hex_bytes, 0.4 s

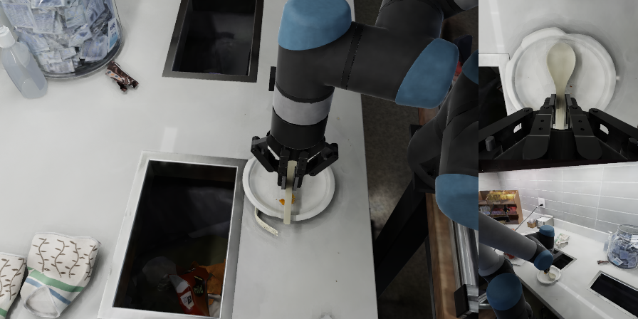R 80 610 380, -1 99 -11, 99 0 -11, 11. Camera 652, 0 83 56, 100 0 0

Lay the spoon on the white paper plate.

8067FC82F800800800FFF
